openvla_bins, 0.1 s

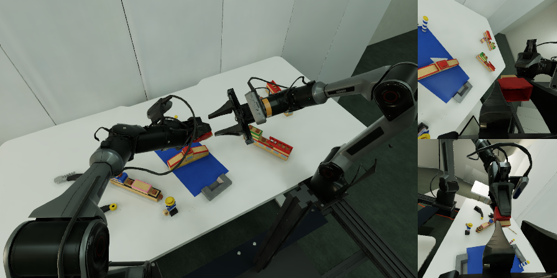R 19 -41 690, -95 32 -7, -33 -92 22, 45. L -25 -19 683, 69 -11 72, 63 -39 -67, 51. Camera 804, 0 -63 -78

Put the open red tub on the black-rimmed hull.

130 127 128 128 128 128 117 125 132 131 122 122 125 26
